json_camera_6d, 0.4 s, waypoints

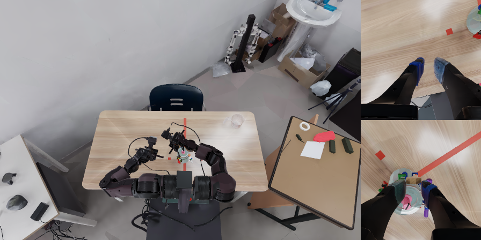R -27 149 1289, -7 23 97, 51 -83 23, 20. L -164 198 1224, 12 12 99, 96 25 -14, 13. Camera 1337, 0 -51 -86
{"right": {"position": [-0.027, 0.149, 1.289], "rotation": [-0.858, -0.511, 0.059, 0.509, -0.828, 0.233], "gripper": 0.020}, "left": {"position": [-0.164, 0.198, 1.224], "rotation": [0.266, -0.960, 0.089, 0.957, 0.252, -0.143], "gripper": 0.013}}

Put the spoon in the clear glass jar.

{"right": {"position": [-0.026, 0.151, 1.292], "rotation": [-0.862, -0.504, 0.061, 0.503, -0.832, 0.234], "gripper": 0.000}, "left": {"position": [-0.165, 0.198, 1.224], "rotation": [0.265, -0.960, 0.088, 0.957, 0.251, -0.143], "gripper": 0.013}}
